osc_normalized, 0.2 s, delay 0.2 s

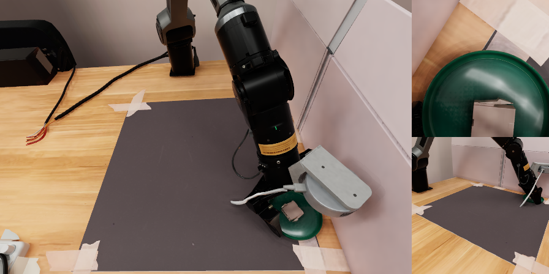R 458 237 13, 41 32 -85, 60 -80 0, 86. Camera 580 120 370, -62 -8 -78, -3 100 -8

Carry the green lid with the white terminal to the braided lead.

[-0.138, -0.123, 0.030, 0.001, 0.008, -0.071, -0.48]
